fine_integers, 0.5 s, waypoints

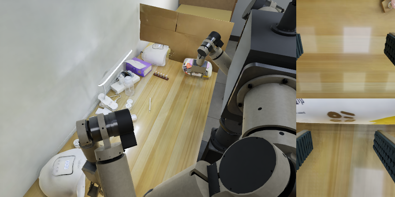R 234 -385 35, 5 -50 -86, -99 -10 0, 61. L 389 439 129, 0 -2 -100, 1 -100 2, 76. Camera 166 607 786, 27 -65 -71, -93 -38 0
23382,-38523,3465,20311,-18285,5464,6128,38873,43879,12912,31222,177,37,7560

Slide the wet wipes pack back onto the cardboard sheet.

23563,-39027,3457,20329,-18299,5429,6227,38873,43879,12912,31222,177,37,7560
